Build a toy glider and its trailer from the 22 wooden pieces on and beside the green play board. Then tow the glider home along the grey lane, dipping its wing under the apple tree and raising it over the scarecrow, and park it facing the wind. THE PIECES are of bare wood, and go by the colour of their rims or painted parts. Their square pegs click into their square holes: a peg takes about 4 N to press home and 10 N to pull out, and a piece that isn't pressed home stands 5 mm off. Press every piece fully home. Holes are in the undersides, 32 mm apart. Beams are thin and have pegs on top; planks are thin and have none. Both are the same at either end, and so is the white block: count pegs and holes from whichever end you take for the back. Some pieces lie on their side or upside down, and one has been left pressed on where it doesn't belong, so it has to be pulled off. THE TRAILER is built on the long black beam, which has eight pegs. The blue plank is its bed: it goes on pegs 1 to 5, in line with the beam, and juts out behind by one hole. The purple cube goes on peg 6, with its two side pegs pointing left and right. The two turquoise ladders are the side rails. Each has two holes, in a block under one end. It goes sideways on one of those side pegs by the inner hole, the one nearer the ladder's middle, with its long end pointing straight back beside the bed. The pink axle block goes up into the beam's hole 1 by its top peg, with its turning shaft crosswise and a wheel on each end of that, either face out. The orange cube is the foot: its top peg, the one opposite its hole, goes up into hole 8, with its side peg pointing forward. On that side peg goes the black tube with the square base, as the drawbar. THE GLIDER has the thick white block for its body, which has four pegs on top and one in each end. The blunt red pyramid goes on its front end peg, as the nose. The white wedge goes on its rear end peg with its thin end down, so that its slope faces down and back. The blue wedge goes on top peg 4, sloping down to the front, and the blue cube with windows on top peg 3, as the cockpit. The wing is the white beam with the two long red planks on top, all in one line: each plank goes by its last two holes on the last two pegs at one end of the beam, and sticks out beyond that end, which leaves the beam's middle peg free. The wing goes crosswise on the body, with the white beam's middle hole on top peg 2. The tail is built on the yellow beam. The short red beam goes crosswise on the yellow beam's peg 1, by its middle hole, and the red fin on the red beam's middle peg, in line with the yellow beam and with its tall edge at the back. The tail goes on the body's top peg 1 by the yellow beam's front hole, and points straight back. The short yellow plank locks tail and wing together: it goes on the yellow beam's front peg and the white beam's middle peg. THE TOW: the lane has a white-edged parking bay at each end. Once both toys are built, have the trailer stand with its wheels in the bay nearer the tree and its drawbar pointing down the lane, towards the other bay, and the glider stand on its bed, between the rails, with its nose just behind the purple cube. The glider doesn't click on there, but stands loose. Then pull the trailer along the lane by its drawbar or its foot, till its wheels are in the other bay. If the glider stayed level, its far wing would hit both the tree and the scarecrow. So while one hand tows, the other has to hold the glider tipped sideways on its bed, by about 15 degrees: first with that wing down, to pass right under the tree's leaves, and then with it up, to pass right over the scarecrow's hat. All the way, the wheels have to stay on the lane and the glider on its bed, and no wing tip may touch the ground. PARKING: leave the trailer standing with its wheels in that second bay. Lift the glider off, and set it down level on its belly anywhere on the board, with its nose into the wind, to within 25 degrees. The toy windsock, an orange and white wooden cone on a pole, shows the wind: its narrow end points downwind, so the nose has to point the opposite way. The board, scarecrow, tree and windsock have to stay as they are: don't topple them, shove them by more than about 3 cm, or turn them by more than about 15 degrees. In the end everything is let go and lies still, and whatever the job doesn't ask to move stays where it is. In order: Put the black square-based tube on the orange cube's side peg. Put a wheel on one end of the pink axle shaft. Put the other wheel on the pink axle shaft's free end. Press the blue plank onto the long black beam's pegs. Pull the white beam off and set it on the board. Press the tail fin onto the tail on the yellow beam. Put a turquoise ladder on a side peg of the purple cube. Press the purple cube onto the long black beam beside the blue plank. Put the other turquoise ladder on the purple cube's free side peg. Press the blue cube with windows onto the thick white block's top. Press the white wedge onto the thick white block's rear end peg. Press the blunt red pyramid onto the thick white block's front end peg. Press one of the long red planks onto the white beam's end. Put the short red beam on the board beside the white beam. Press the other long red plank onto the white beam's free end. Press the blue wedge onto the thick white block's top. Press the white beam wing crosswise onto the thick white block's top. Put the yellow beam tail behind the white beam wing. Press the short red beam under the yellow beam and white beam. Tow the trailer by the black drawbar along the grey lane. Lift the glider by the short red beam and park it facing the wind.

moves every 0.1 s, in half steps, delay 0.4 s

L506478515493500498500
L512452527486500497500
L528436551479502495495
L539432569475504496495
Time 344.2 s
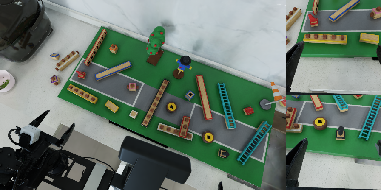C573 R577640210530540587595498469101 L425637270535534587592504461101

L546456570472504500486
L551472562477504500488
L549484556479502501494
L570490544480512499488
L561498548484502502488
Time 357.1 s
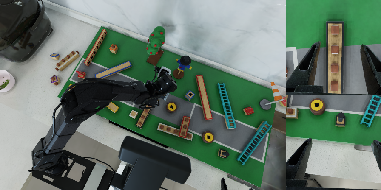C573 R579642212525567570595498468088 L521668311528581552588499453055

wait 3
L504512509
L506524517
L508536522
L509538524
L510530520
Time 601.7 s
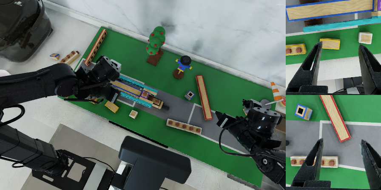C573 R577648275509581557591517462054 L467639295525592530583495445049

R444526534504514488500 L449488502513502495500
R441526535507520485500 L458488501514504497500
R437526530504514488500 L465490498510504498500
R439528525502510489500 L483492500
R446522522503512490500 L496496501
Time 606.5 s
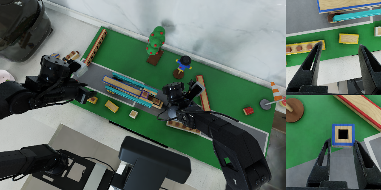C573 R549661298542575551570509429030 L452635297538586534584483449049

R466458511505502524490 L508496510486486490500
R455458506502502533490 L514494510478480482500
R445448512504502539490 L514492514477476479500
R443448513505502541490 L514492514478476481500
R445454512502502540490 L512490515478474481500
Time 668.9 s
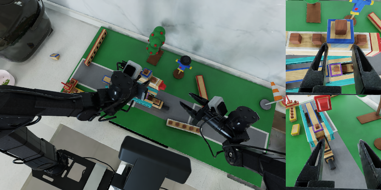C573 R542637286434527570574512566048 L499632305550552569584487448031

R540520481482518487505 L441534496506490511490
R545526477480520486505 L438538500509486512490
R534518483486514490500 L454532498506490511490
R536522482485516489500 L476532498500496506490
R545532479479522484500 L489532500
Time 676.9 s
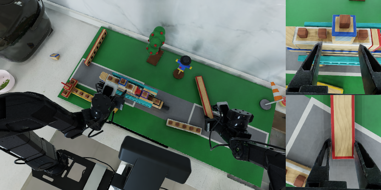C573 R576670275495584555599498513031 L475648301532550580592505460049

R474430471502476499490 L477482500490504502500
R469432469502472499490 L472480500489506504500
R467434468500470500490 L470478499488506507500
R472448476500476500490 L477478502493504505500
R469454480503474501490 L473478502489506504500
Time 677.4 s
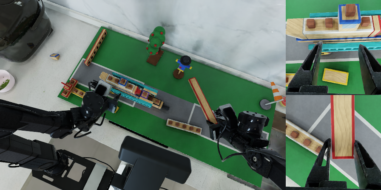C573 R570654267485585550595498532031 L469646298534560572589505454049

R460456474501466502490 L463478499483510506500
R456462478501462502490 L454472502482508509500
R455468487503460501490 L453468505482508509500
R453488494503460503490 L453470505481508511500
R451500499502462506490 L453470505483506511500
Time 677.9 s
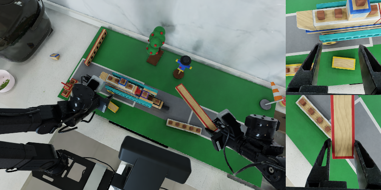C573 R562643259473587542583499556031 L462643296535572560584504446049

R450524508500462504490 L463474503486506507500
R450536515500460504490 L469478503489504506500
R453550522502466506490 L484486504
R459556526502472506490 L495492504
R465552522502476506490 L501496502
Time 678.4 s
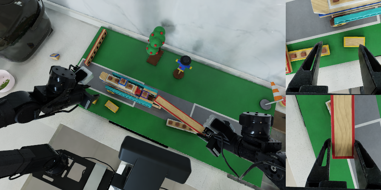C573 R550641258458585532559499581031 L451638295533584543579501438049

R470556518500480504490
R477552519501484504490
R481546518501488504490 L501496502
R484536515501490504490
R488522509501492502490
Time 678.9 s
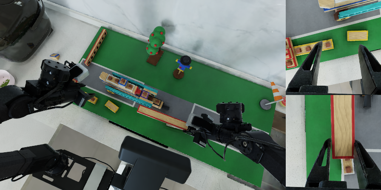C573 R541654263448583521537500593031 L449636295532586541578501438049

R493518505
R495518504
R497518503
R497518499
R499516498501498502490
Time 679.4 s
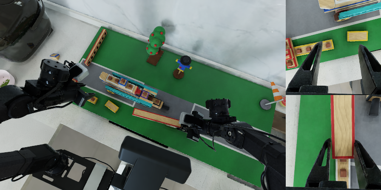C573 R538662266446582518530500595031 L449636296532585541578501438049

R499516498
R499518498
R499512498
R499506498
hold
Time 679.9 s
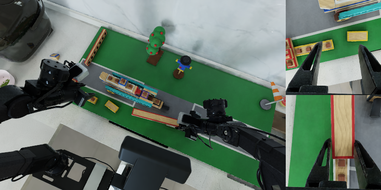C573 R537666266445582518529499596031 L449636296532585541578501438049

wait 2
R506504500501502497490
R511510500502506495490
R508512499500504496490
R503512497
R502510499
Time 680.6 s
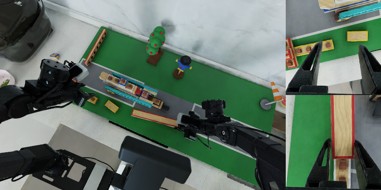C573 R537667266445581518529499596031 L449636296532585541578501438049

R501512497
R502510499
R500510500
R500508500
R501510497
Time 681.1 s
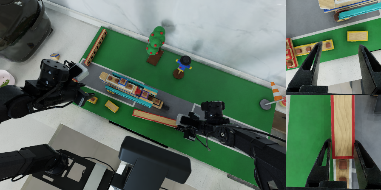C573 R538670266447582519530498595031 L449636296532585541578501438049

R501510497
R501510497
R501510497
R501510497
R501510497
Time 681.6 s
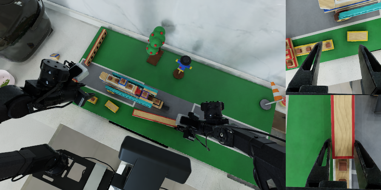C573 R538670266446582520530497595031 L449636296532585541578501438049

R501510497
R501508497
R501508497
R501508497
R501508497
R501508497
R501508497
R501508497
R504500499
R506490500
R507488502
R507488502500504500490
R504492500
R503496501
R502498499
R502498499499500498490
R501498502
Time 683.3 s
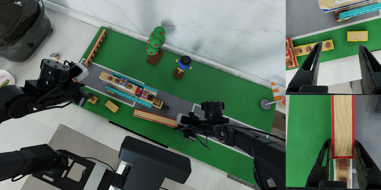C573 R538670266446582519531499595031 L449636296532585541578501438049

R498498501
R499498503503500501490
R499500503
hold
hold
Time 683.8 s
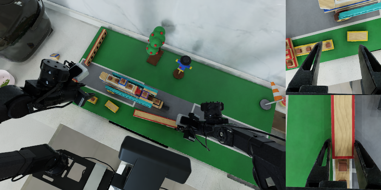C573 R538672265447583518531499595031 L449636296532585541578501438049

hold
hold
R501506497
R504512494497500497490
R505514492
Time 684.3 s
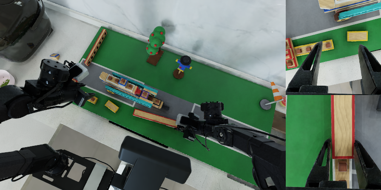C573 R538672266447582519531498595031 L449636296532585541578501438049

R505520492494500496490
R507524489492500495490
R508524486492500495490
R508524486492500495490
R507524485492500495490
R507522485492500495490
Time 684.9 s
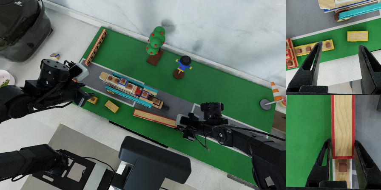C573 R538673266447583519531498595031 L449636296532585541578501438049

R507522485492500495490
R508522486492500495490
R508522486492500495490
R507522485492500495490
R507522485492500495490
R508522486492500495490
R508522486492500495490
R507522485492500495490
R507522485492500495490
R507522485492500495490
R508522486492500495490
R508522486492500495490
R502510493497500497490
R496498501501500502490
R496498501500500500519
R498500501500500500519
R500500500500500500515
R501496502
R501494502
R500494504
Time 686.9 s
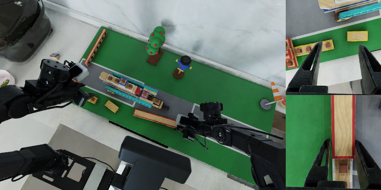C573 R538674265447583518531499595048 L449636296532585541578501438049

R499494503
R514474497
R529458491
R500444494504502499500
R464442496506506498500
R436452494504504500500
R428462495504504500500
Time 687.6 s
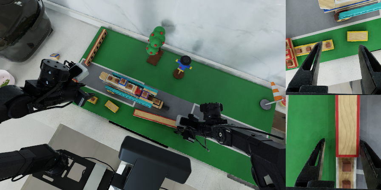C573 R540671263447583516531501595048 L449636296532585541578501438049

R430470494504502500500
R426476496505502502500
R425480505508506504500
R425484505506506504500
R426492507505506507500
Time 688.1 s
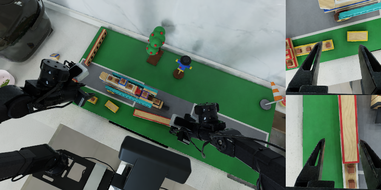C573 R528661263450584522537498593048 L449636296532585541578501438049

R423500512505506507500
R425500515505506507500
R423504516505506507506
R424508520505508509506
R426510519504506509500
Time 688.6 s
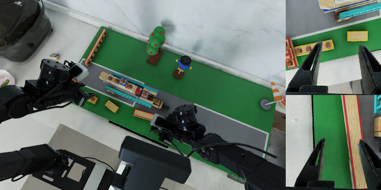C573 R511658265449580530545495589048 L449636296532585541578501438049

R429516522502506510500
R429518527504508509500
R431522528504508509500
R439526525502506510500
R450524525503506507500
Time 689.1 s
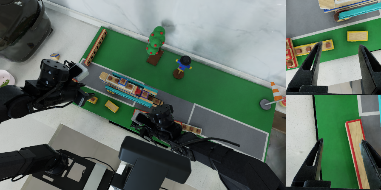C573 R493660270445575536551496586053 L449636296532585541578501438049

R459520522502504506500
R466516517502502506500
R475510514502502506500
R478510510
R480508510500502504500
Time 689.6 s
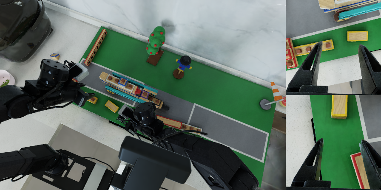C573 R480666276443571541557498582053 L449636296532585541578501438049

R482508509
R485508506
R485506506501502504500
R483506506
R487506505
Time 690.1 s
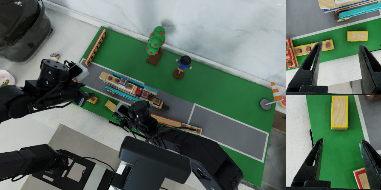C573 R476669280442569543559500581053 L449636296532585541578501438049

R490502502
R494500500
R496498500
R497500499
R496500500
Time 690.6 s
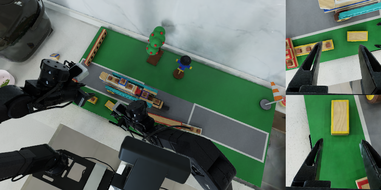C573 R474670281441568544559500580053 L449636296532585541578501438049

R497500499
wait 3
R489510504
R481518511
R473528514
R474528516
R478524515
R482518513
R489510511
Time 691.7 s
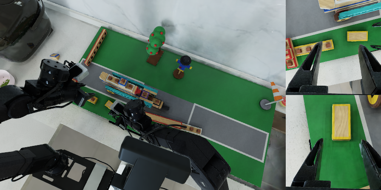C573 R470673282440568544559500581054 L449636296532585541578501438049

R494506507
R499502503499500498460
R501500502499500498460
R501498502500500500460
R501500502500500500470
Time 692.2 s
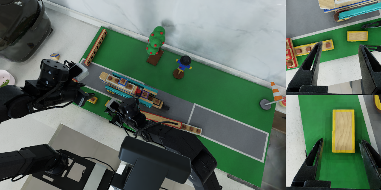C573 R466677285440568543559500581047 L449636296532585541578501438049

R501500502500500500470
R501500502500500500470
R511474494 L490512519504496499500
R521448488 L481524539505492496500
R537436478 L470532550507488495500
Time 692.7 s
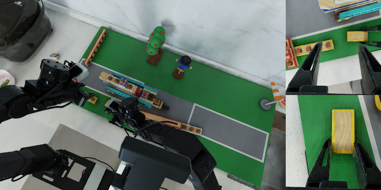C573 R466677285441568543559500581031 L449636296532585541578501438049

R546436474 L466534551506488498500
R554448467500498500490 L463530550507488497500
R536468476 L476520533504492499500
R540472476499498498490 L475524531504490499496
R553472470501496497490 L473528542507490495500
R565468463499496498490 L465536549505488496500
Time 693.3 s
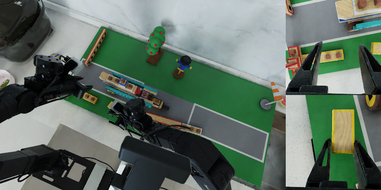C573 R475665279441569542559501581031 L443641308533580550583501444049

R546472481 L474530529502492499500
R546480481502498499490 L476530528504494499500
R557488470501494497490 L475534535505494496500
R571488463499496496490 L469542544505490496500
R550486479 L478534526502492499500
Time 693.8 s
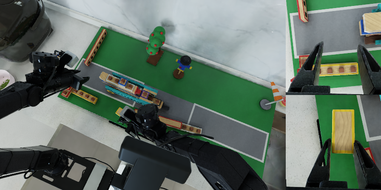C573 R485659272440569540556501583031 L437646317532576557587501450046

R547492478500498500490 L481534524502494499494
R557500470500494500490 L480538531505492496494
R574504464499494498490 L474548540504490494500
R552498478 L482540522499494498500
R550504479 L484534521499494498500
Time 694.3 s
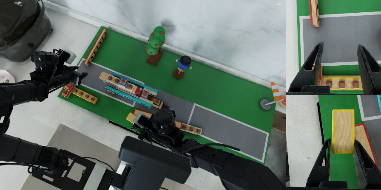C573 R498657265439570537553501585031 L432653327530571563589502455042

R558510472503496501490 L485534529503494497500
R572516464 L481544535505492496500
R549510477500500500490 L488538519
R547512478501498502490 L492528514
R556518473 L494522517502498499500
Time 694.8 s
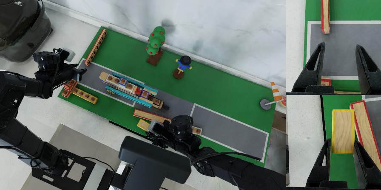C573 R510659259438570535549500587031 L429660334529568567591501459041

R570528465500500500490 L494522524
R547518476 L497520514
R538526482500500500490 L498508507
R533530485505498502490
R536538482
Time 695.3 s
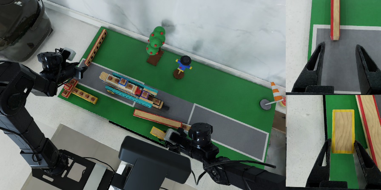C573 R523663252436569533547501588031 L427667339528567568592500462041

R529534481
R522524485
R514522491
R507522495
R503520497
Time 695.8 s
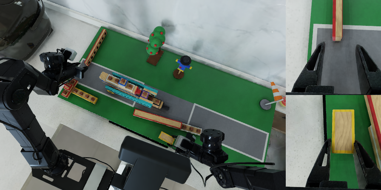C573 R530669248435568534546500589031 L426669339528568568593500462041

R503518497
R505516496
R505518496
R503514497
R503508497
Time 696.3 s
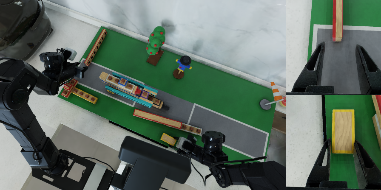C573 R532674247435568535547500588031 L427669339528568568593500462041

R504504499
R504502499
hold
hold
hold
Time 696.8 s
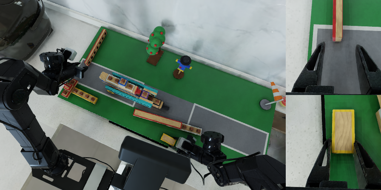C573 R532676247435568534547500588031 L427669339528568568593500462041

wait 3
R500500500501500502520
R500500500501500502520
R500502500500500500516
hold
hold
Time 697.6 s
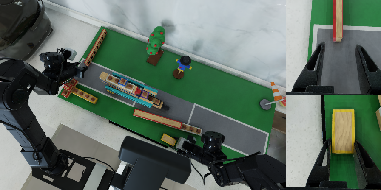C573 R532676247435567535547500588033 L426669339528568568593500462041

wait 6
L504510511
L510518520
L514528525
L516530526
L517526522
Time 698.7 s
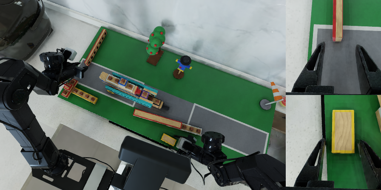C573 R533677247435567535547500588049 L427668340528567569593500462041

L515520518
L511514511
L509508507
L507504502501502502460
L506502500500502500460
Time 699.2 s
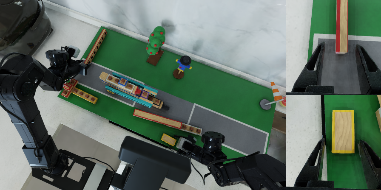C573 R533677247435567535547500588049 L428674346527567569593500463041

L506502498500502500475
L506504498500500500485
L506504498500500500485
L506502498500502500485
L510478488503506501490
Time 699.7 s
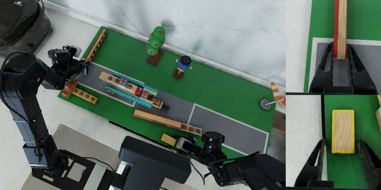C573 R533677247435567535547500588049 L428675347527567569593500463016

L514454480505508502490
L525438469510512503490
L531432463514516503490
L533440456515518505490
L533442456515518505490
